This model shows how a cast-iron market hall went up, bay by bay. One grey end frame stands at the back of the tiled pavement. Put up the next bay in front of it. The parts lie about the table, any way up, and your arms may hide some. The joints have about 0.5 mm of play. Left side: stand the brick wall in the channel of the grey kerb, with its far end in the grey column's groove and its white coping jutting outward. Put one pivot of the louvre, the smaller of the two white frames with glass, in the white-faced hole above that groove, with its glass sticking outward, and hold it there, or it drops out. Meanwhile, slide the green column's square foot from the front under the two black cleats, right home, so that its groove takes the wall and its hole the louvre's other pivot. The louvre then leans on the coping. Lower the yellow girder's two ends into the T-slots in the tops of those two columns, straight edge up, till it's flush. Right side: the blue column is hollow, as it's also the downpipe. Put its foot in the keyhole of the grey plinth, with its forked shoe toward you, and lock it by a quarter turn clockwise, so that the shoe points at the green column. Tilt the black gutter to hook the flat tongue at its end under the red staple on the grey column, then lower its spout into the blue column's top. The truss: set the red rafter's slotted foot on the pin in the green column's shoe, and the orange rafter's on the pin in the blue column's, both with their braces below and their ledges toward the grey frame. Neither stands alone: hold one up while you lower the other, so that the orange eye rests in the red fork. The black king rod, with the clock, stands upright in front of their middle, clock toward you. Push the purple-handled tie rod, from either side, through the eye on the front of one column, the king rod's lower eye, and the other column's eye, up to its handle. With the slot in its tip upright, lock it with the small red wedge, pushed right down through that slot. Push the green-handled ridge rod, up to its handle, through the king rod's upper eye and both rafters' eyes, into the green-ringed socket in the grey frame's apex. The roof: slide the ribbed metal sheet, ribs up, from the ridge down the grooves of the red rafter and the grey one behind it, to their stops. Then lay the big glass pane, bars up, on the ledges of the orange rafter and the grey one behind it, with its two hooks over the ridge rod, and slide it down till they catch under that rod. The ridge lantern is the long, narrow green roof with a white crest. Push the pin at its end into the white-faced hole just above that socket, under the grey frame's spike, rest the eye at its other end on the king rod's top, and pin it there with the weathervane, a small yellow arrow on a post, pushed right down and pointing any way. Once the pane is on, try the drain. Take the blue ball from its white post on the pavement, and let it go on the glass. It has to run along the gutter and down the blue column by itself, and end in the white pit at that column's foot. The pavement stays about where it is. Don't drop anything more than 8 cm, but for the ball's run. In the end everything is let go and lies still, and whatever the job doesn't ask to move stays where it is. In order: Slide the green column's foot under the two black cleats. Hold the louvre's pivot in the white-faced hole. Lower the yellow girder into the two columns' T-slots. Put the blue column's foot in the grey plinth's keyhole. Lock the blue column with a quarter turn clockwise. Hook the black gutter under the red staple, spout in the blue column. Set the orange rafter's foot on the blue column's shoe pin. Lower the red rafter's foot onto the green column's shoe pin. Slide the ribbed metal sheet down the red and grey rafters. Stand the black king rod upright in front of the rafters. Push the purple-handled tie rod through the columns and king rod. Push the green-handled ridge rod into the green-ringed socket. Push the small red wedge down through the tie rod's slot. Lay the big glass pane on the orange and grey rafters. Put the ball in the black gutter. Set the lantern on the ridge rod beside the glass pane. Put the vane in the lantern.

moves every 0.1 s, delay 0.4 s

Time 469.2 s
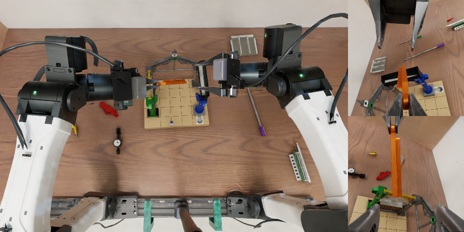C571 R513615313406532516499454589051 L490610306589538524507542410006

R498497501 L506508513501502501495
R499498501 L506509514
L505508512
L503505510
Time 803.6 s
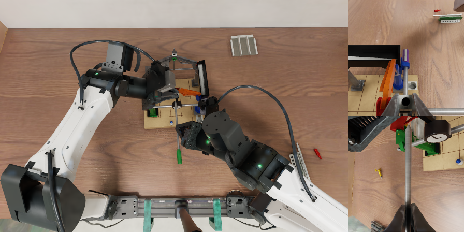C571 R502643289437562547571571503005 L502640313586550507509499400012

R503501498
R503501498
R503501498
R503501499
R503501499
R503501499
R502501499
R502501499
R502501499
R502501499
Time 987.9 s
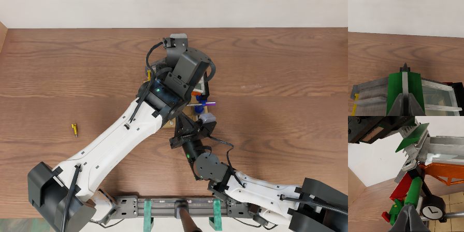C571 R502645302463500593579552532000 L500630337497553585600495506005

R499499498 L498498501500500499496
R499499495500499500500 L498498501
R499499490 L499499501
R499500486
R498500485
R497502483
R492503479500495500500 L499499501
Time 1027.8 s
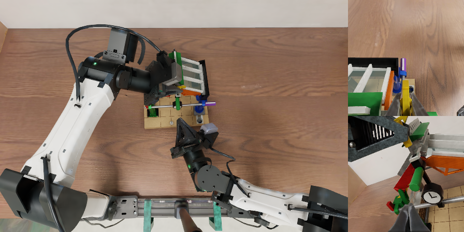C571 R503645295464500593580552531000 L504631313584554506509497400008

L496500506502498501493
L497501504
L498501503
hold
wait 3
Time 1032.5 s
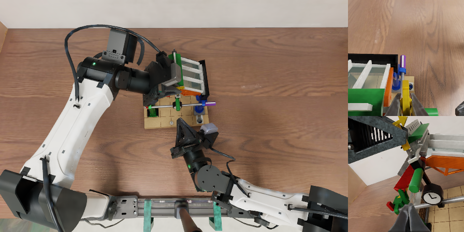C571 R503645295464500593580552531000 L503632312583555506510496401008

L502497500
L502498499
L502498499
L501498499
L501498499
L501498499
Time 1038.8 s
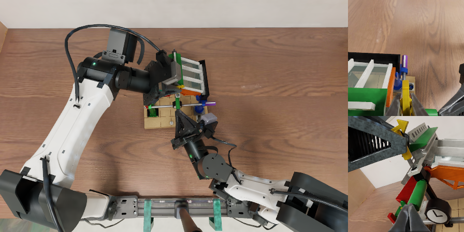C571 R502644301457493590575553540000 L504632313583555508512496401008

R502502503 L502499498
R502502502 L502501499
R502502502 L502503500498501499493
R502502503 L502506500497501499493
R502502503 L502508501496501500493
R502502503 L502508501496501500493
R502502502 L502508501496501500493
R502502502 L501508501497501500493
R502502502 L501508501497500500493
R502502502 L501508501497500500493
R502502502 L501508500497501500493
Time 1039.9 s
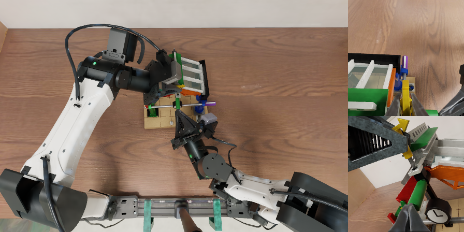C571 R502644301457493590575553540000 L504632313583555507512495401008

R502502502 L501508500497501500493
R502502502 L501508501497501500493
R502502502 L501508501497500500493
R502502502 L501508500497501500493
R502502502 L501508500497501500493
R502502501 L501508500497501500493
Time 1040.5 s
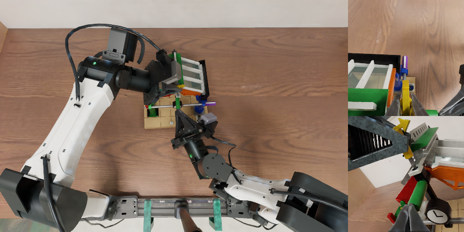C571 R502644302457493590575552540000 L504632313583555507512495401008

R502502501 L501508500497501500493
R502502501 L501508500497501500493
R502502501 L501508500497501500493
R502502501 L502507499496501499493
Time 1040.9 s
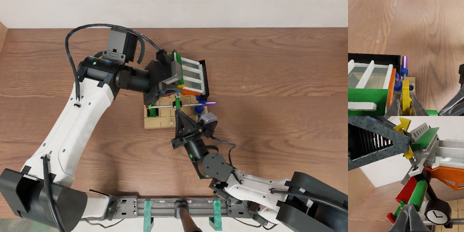C571 R502644302457493590575552541000 L504632313583555507512495401008

R502502501 L503506499496501498493
R501501501 L503505499494500498493
L502505499493499499493
L502505499492498499493
L501504499492497499493
L501504500493498499493
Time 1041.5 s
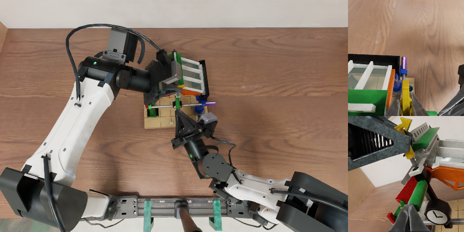C571 R501644302456493590575552541000 L504632313584554506511494401008

L501504499495499499493
L501504499496499499493
L501503499497500499493
L501504499497500499493
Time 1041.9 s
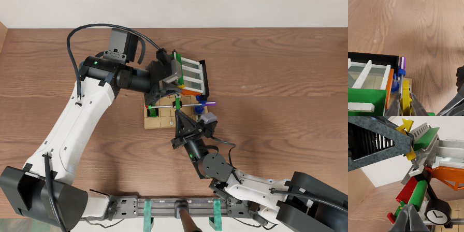C571 R501644302456493590575552541000 L504632313584554506514489402008

L501504499
L501504499
L501504499
L501503499
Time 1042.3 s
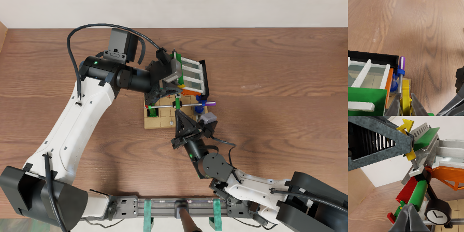C571 R501644302456493590575552541000 L504632313584554506514488402008

L501503499
L501503499
L501503499
L501503499
L501503499
L501503499
L501503499
L500502499
L500503499
L499504500500500502493
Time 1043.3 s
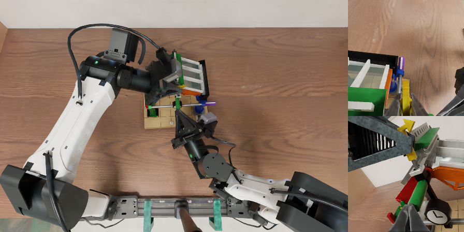C571 R501644302456493590575552541000 L504632313584553505514487402008

L498505502501499503493
L498505502503500503493
L497505502505501503493
L497505502507503503493
L497505502508503503493
L498505502508504503493
L498505502508504503493
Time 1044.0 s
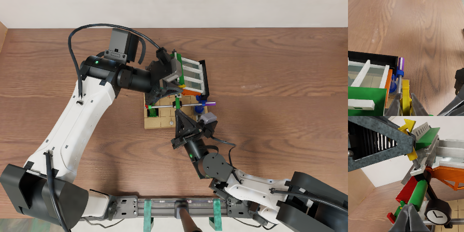C571 R501644302456493590575552541000 L505632313585553505514487402008

L497506503507502504493
L497506503505501504493
L496507503504500505493
L495508504503499505493
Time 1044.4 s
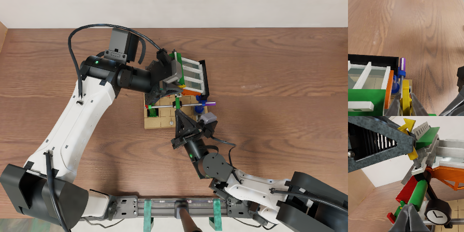C571 R501644302456493590575552541000 L505633313585553505510493401008

L496507504503499505493
L496507503502499504493
L496507503502499504493
L496506503502499504493
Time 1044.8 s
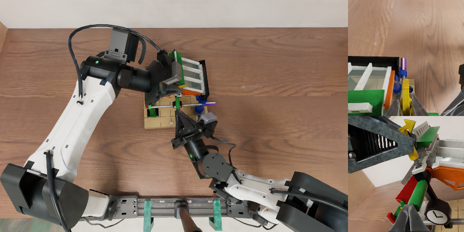C571 R501644302456493590575552541000 L504633314584554505509496400008

L497507503502499504493
L497506503502499504493
L497507503502499504493
L496506503502499504493
L496506503502499504493
L496506503502499504493
L497506503502499504493
L497506503502499504493
L497506503502499504493
L496506503502498504493
L496506503502498504493
L495506504501498504493
L494505504501498503493
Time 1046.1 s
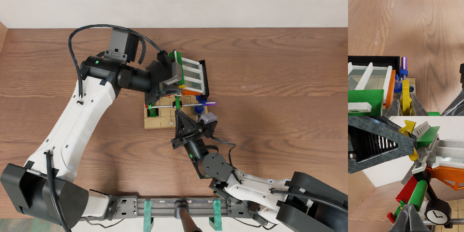C571 R501644302456493590575552541000 L504633314584554505508496400008

L494505504501498503493
L494505504501498503493
L493505505501498503493
L492505505501497503493
L493505505501497503493
L493505505501497503493
L492505505501497503493
L492505505501497503493
L493505505501497503493
L493505505501497503493
L493505505501497503493
L493506505501497503493
L493505505501497503493
L493505504500497503493
L493505504500497503493
L493505504501497503493
L493505504501498503493
L493505504500497503493
L493505504501497503493
L492505505499496503493
L492506505497495503493
L491506505496495503493
L491505505496494503493
L491505505496494503493
L492505505497495503493
L492505505498495503493
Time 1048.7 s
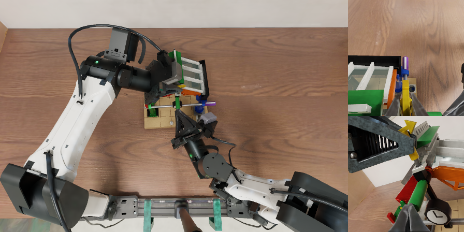C571 R501644302456493590575552541000 L504633314584554506509496401008

L492504505498496503493
L493504505499496502493
L493504505499497502493
L494504505500497502493
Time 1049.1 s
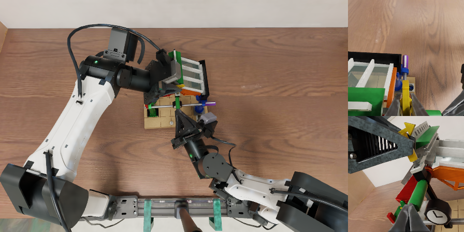C571 R501644302456493590575552541000 L504633314584554506512493401008

L494503505500497502493
L494503504500497502493
L494503505500497502493
L494503505500497502493
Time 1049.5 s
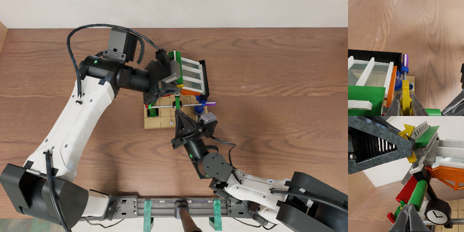C571 R501644302456493590575552541000 L503633314583555506513492401008

L494503504500497502493
L494503504500497502493
L494503504500497502493
L494503505500497502493
L494503504500497502493
L494503504500498502493
L496505503
L499506502500500501493
L499508502
L498509502499500502493
L499510502
L499512503499501502493
L499513503
L499514503498501502493
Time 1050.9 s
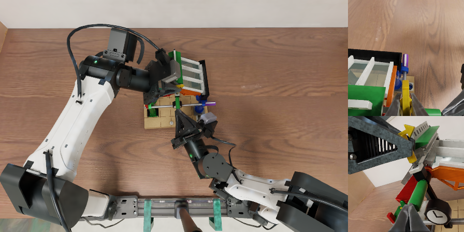C571 R501644302456493590575552541000 L503634314584555506513492401008

L498514503498501503493
L498514503498500503493
L499513503498500503493
L499513503498500503493
L499513503498500504493
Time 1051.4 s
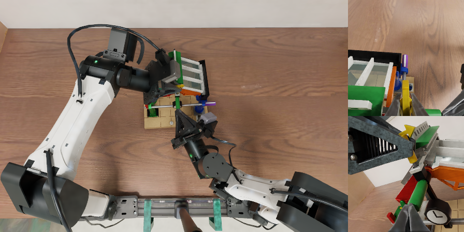C571 R502644302456493590575552541000 L503634314584554505512491401008

L498514503498500504493
L498514503498500504493
L499513503498500504493
L499513503498499504493
L499513503498499504493
L499513503498499504493
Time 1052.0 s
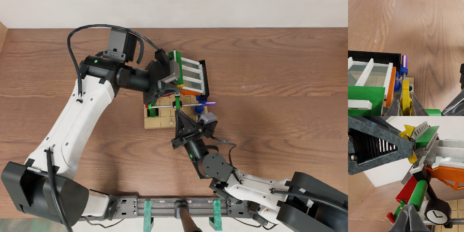C571 R502644302456493590575552541000 L503634314585553505511491401008

L499513503498499503493
L499513503498499504493
L499513502498499504493
L499513503498499504493
L499513502499501504493
L499513502501502504493
L499514502502503504493
L498514501502503504493
L498515501501502504493
L498517502499502504493
L498518501498501504493
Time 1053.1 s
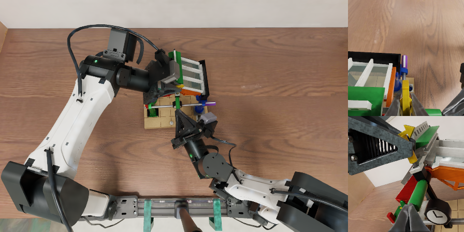C571 R502644302456493590575552541000 L503634314585553505510493401008

L498519502497501505493
L499519501497500505493
L499519501497500505493
L499519501496500505493
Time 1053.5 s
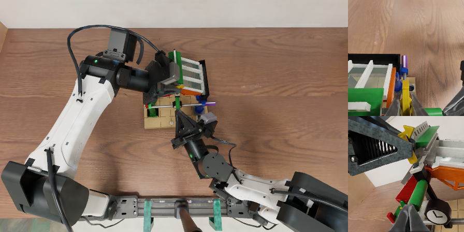C571 R502644302456493590575552541000 L503634314585553504507496400008

L499519501496500505493
L499519502497500505493
L499519502497499505493
L499519501496499505493
